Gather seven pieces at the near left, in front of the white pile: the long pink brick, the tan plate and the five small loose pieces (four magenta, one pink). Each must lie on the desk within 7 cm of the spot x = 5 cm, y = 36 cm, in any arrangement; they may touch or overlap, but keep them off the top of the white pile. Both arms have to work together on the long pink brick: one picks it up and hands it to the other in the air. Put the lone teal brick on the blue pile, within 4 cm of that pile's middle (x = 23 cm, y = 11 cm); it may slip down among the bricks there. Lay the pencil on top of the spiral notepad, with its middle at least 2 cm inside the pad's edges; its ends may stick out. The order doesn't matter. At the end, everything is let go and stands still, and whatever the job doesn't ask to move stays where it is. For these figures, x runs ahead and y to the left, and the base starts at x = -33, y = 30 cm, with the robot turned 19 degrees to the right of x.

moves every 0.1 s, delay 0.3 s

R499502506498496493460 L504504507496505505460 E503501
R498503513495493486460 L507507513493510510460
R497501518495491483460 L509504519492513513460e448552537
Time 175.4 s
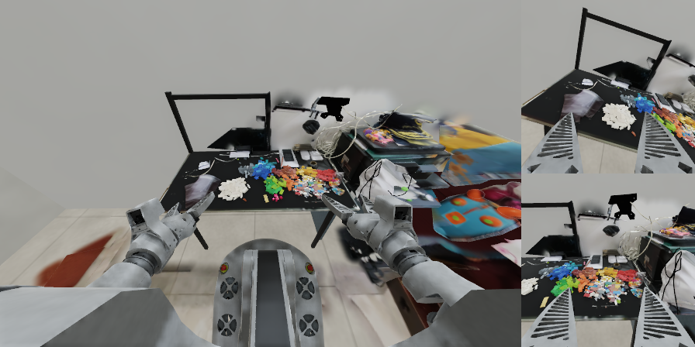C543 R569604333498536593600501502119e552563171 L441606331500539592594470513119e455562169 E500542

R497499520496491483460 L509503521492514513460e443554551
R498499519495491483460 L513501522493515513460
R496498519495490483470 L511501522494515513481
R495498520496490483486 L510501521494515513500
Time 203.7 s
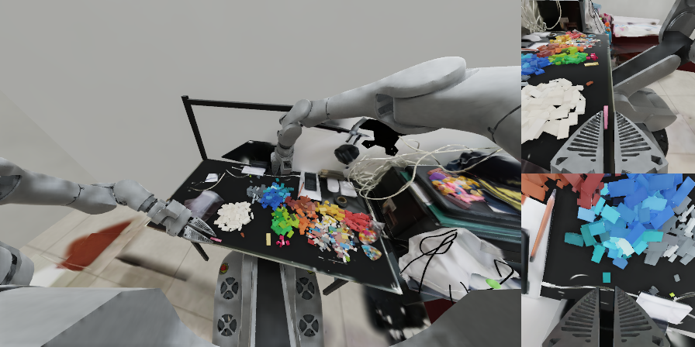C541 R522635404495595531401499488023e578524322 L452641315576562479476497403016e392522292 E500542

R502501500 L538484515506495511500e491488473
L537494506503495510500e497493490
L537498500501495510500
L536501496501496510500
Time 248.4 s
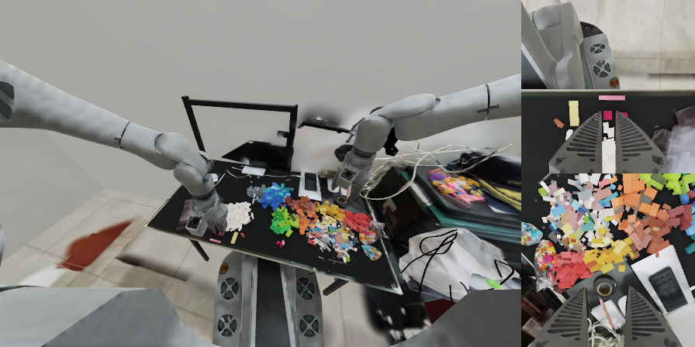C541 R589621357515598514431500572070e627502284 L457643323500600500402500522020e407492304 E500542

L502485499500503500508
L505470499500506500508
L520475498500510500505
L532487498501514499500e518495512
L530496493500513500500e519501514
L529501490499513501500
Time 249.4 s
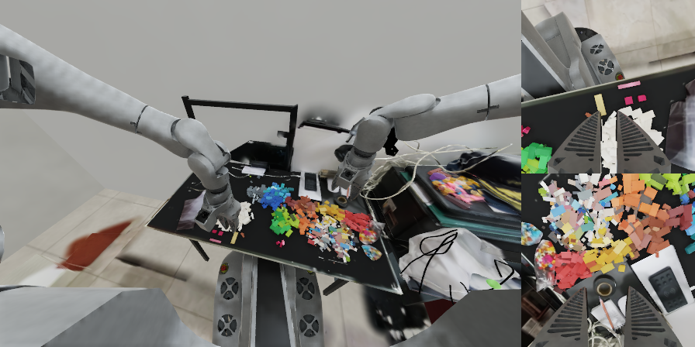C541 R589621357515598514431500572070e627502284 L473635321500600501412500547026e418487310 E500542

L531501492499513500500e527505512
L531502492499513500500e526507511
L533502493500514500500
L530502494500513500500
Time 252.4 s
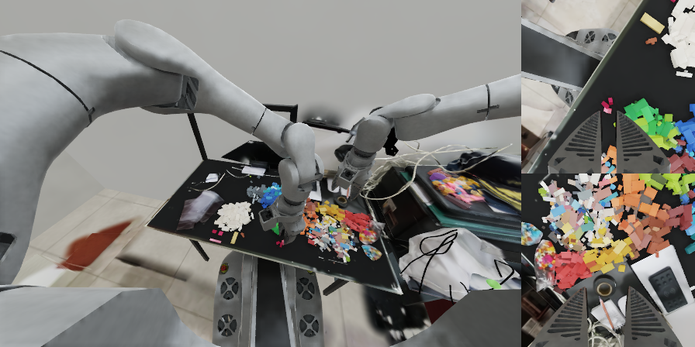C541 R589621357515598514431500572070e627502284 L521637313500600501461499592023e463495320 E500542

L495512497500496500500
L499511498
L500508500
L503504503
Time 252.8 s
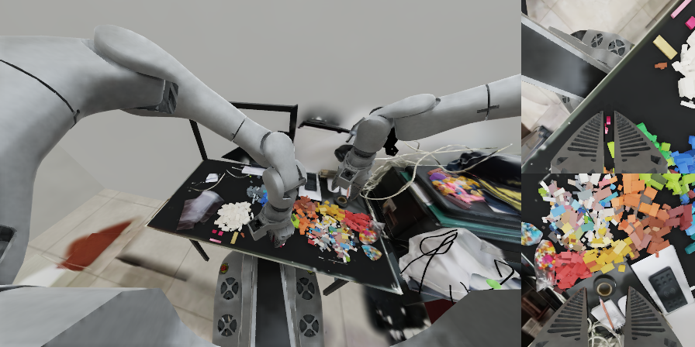C541 R589621357515598514431500572070e627502284 L513641310500600500449500586015e456497321 E500542

L507503505
L505502503e501505501
L502500500e498504501
L500500500500500500495
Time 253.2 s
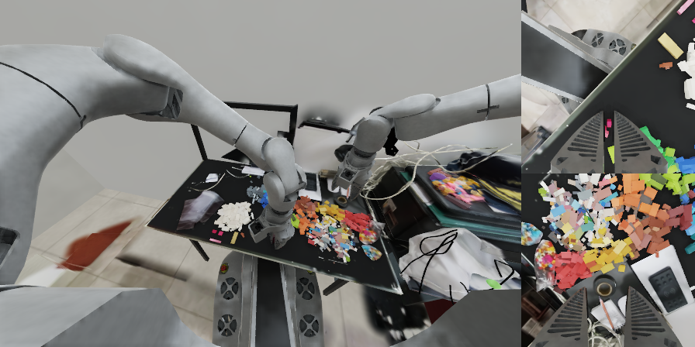C541 R589621357515598514431500572070e627502284 L514643311500600500448499586015e457499321 E500542

L500500501500500500495
L500500501500500500495
L500500501500500500495
L500500501500500500495
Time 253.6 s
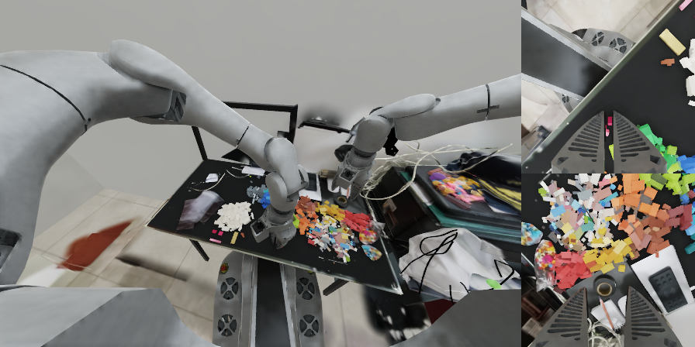C541 R589621357515598514431500572070e627502284 L515643311500600500448500586009e457500322 E500542

L500500501500500500495
L500500500500500500495
L500500500500500500495
L499496499500500500507
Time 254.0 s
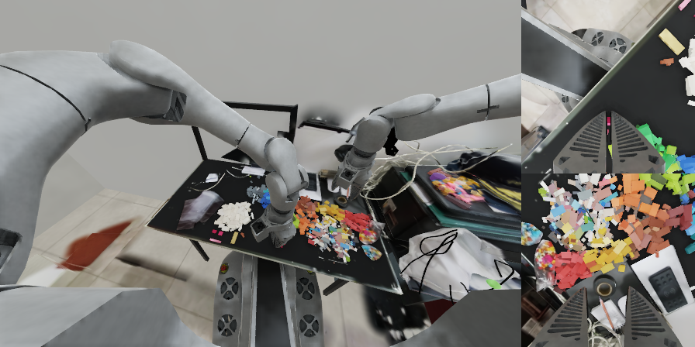C541 R589621357515598514431500572070e627502284 L515643311500600500448500586006e457499322 E500542

L497493498
L497483498
L499474499
L499481501
L498493501
L498498499
L498499498
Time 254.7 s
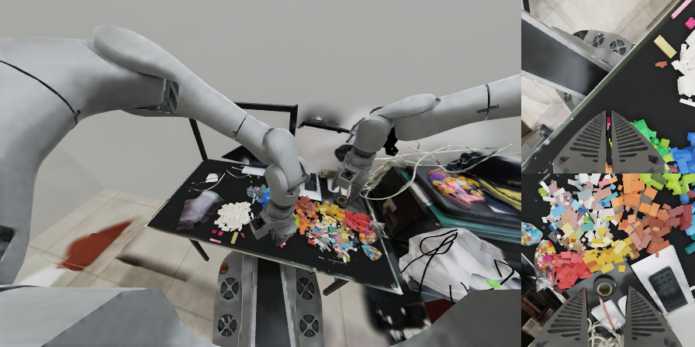C541 R589621357515598514431500572070e627502284 L515637311500600500448500586006e455496321 E500542

L498499498
L499499498
hold
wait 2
L485500502500494500500
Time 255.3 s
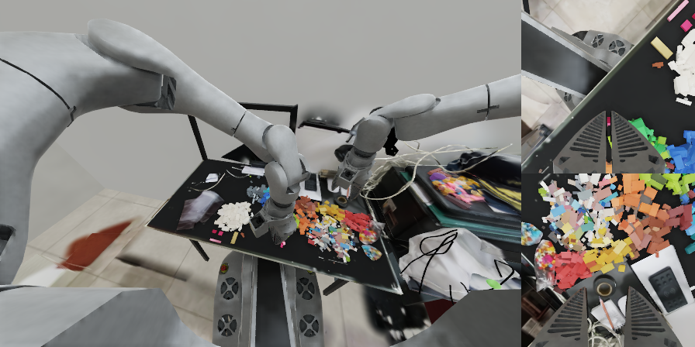C541 R589621357515598514431500572070e627502284 L515636311500600500448500586006e454494321 E500542

L470500504500487500500
L476499505500489499500
L477499506500489499500
L470500507500486500500
L474499506500488500500
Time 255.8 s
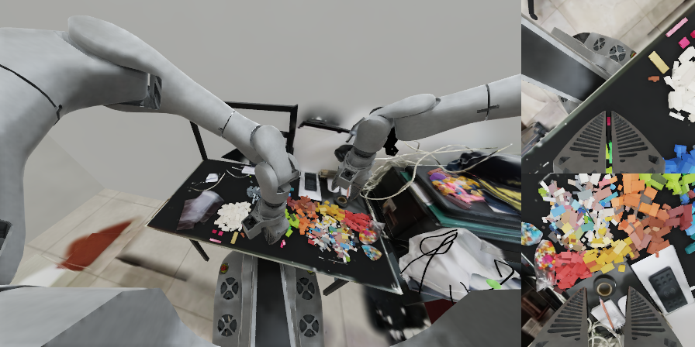C541 R589621357515598514431500572070e627502284 L507636312500600500440500580006e447493320 E500542

L475498507501488499500e466502494
L469499507501485499500e460503491
L474500505500488500500
L474499507500488500500
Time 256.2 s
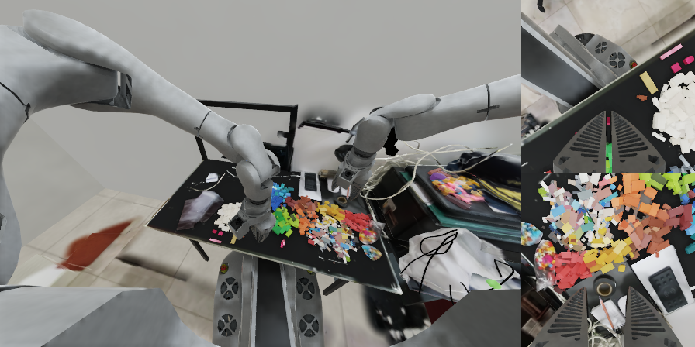C541 R589621357515598514431500572070e627502284 L496635314500600500428500569006e435493319 E500542

L468500508500486500500
L474499507501488499500
L475499507501488499500e468504484
L469499508501485500500
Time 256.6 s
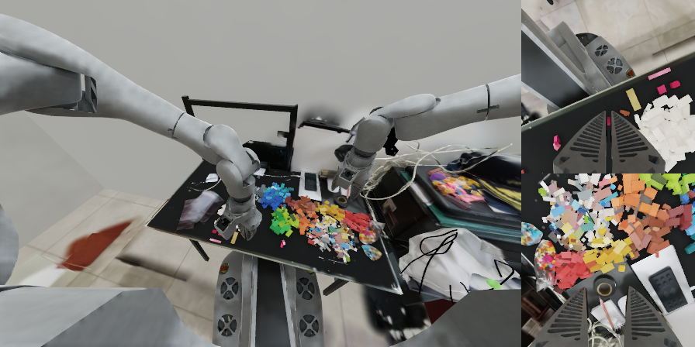C541 R589621357515598514431500572070e627502284 L485636315499600499418500557006e424493315 E500542

L474500508501488500500
L474499508501488499500
L468500509501486500500
L474500508501488500500
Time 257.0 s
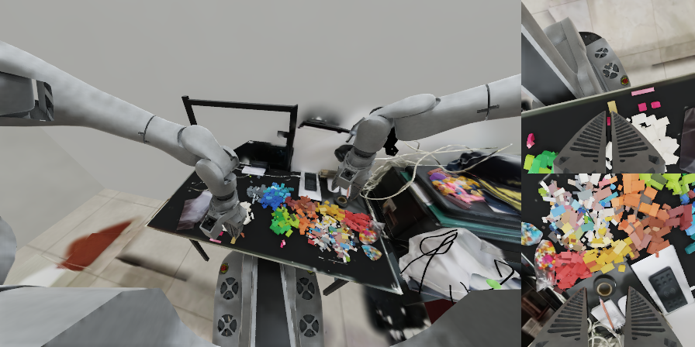C541 R589621357515598514431500572070e627502284 L474636316499600499409500542006e412494309 E500542

L482505508501491499500e482508486
L484512506501493500500
L489515503500495500500
L495515502
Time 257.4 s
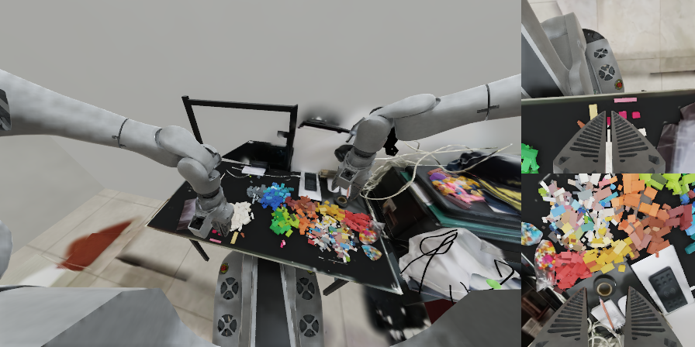C541 R589621357515598514431500572070e627502284 L464636318500600500404500527006e403495302 E500542

L498512502
L498510501
L499507501
L499506501
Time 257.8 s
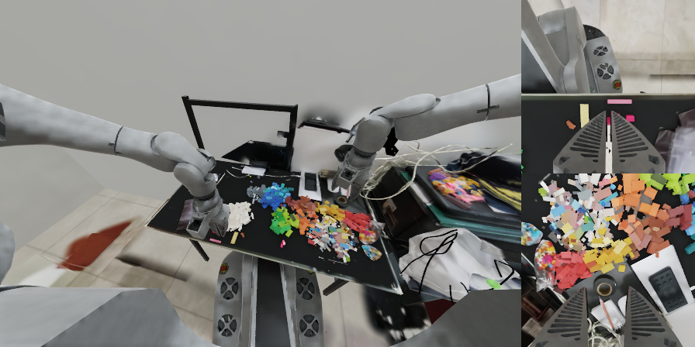C541 R589621357515598514431500572070e627502284 L461640319500600500403500522006e400498301 E500542

L499504502
L499504502
L499503502501500500514
L499502502501500500509
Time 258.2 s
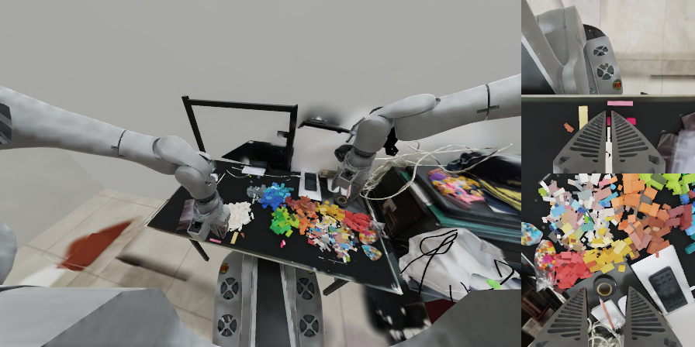C541 R589621357515598514431500572070e627502284 L461642319500600500402500522006e401499301 E500542

L499502501500500500505
hold
hold
hold
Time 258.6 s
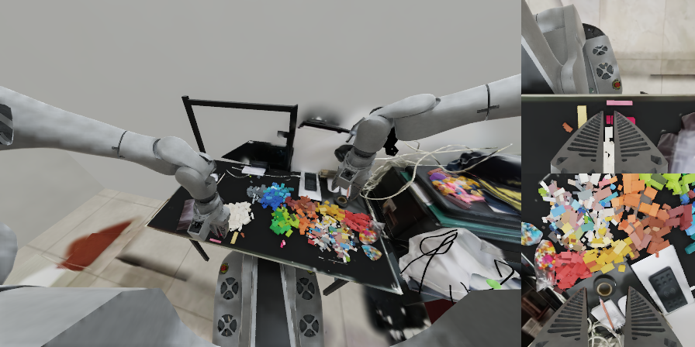C541 R589621357515598514431500572070e627502284 L460642319500600500402500522015e401499301 E500542

L502487500
L504473499500501500500
L519477497500503500500
L532488497501503500500
L534496494500503500500
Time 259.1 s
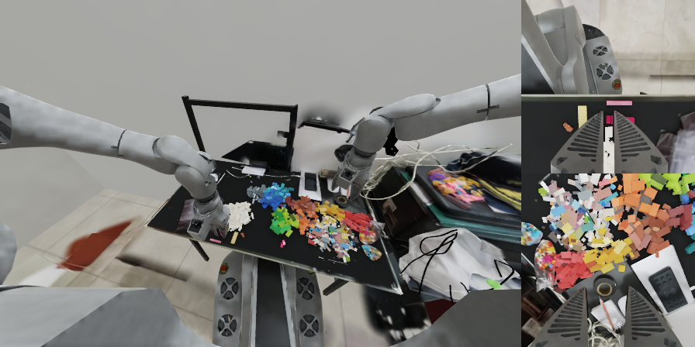C541 R589621357515598514431500572070e627502284 L460640319500600499402500522015e401499302 E500542

L534499490499503500500
L536500490500503500500
L535501490500503500500
L535501489499503500500
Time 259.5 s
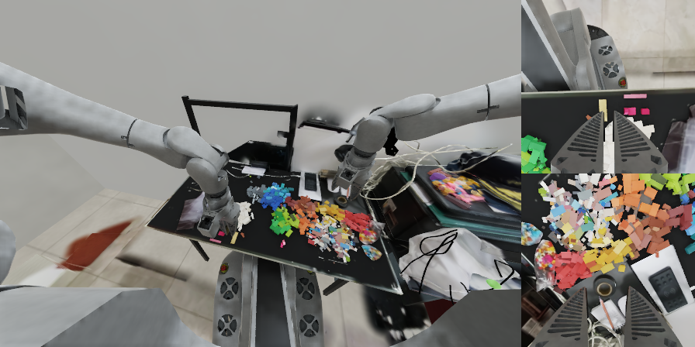C541 R589621357515598514431500572070e627502284 L473635318500600500403500526015e409496307 E500542

L536501490499503500500
L534502491499503500500
L534502491499503501500
L536501491500503501500e540498513
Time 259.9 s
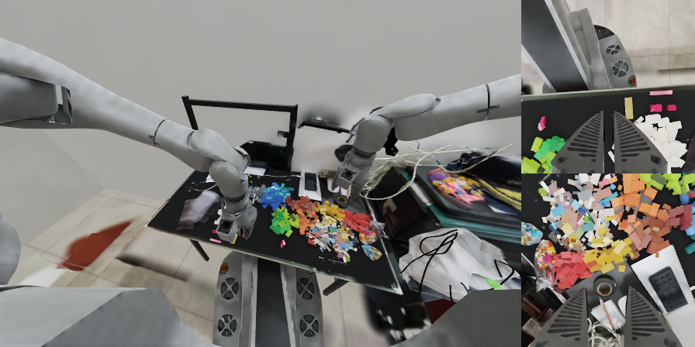C541 R589621357515598514431500572070e627502284 L486635315500600501404500529015e418496313 E500542

L535501491e540497511
L533500493500503500500
L531500495
L526501494500502500500
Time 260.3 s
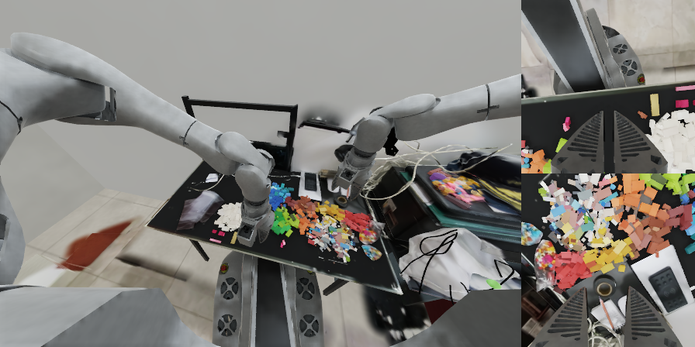C541 R589621357515598514431500572070e627502284 L501636311499600500406499533015e433498319 E500542

L521501494e526495502
L513500496499501500500e520491500
L511499500
L510498499
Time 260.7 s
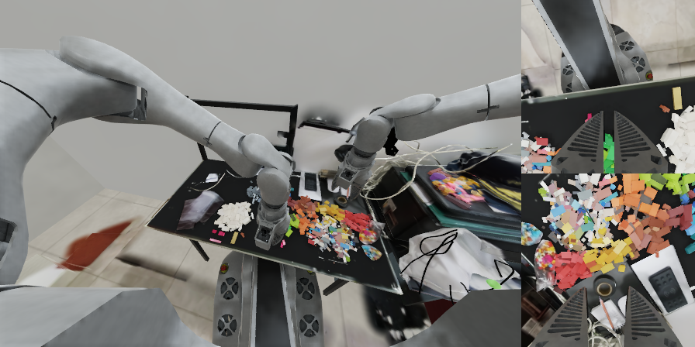C541 R589621357515598514431500572070e627502284 L511636310500600500407500536015e443498321 E500542

L510498497500501500500
L508499498
L507500498e513493498
L507500498e513492498
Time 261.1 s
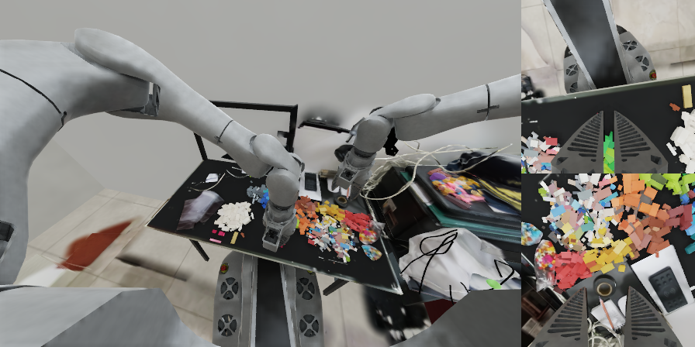C541 R589621357515598514431500572070e627502284 L515636309500600500407500537015e449496321 E500542

L506498501
L506498500500501500500
L505499500
L503499499
